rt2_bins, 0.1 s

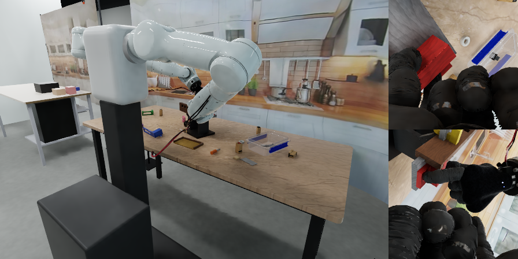R 351 -153 256, 32 95 4, -93 31 21, 69, tips -31 -110 196, -30 -195 196, 6 -121 123, 17 -127 123, 27 -118 106. L 459 -106 163, 25 -6 -97, -30 -96 -2, 25, tips -4 118 196, -11 157 199, 3 115 136, 20 117 137, 34 114 113. Camera -528 -766 485, 75 57 -34, 60 -80 0

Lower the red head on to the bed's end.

0 128 128 128 128 128 128 64 128 128 128 128 128 128 128 128 128 128 128 128 128 128 128 127 128 132 128 128 128 180 128 128 128 128 129 128 128 128 128 128 128 128 128 128 128
